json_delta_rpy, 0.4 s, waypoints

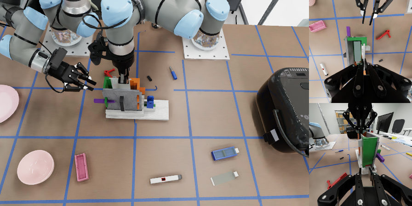R 372 -183 120, 23 85 -47, 97 -25 1, 27. L 395 -40 195, 0 1 -100, -100 6 0, 5. Camera 826 17 823, -47 7 -88, 2 100 7

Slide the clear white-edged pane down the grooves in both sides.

{"right": {"position": {"x": 0.1, "y": -0.3, "z": 0.5}, "rotation": {"roll": -0.2, "pitch": -0.6, "yaw": 0.4}, "grip": 0.31}, "left": {"position": {"x": -0.1, "y": 1.9, "z": -3.3}, "rotation": {"roll": -0.2, "pitch": 0.3, "yaw": 0.9}, "grip": 0.00}}
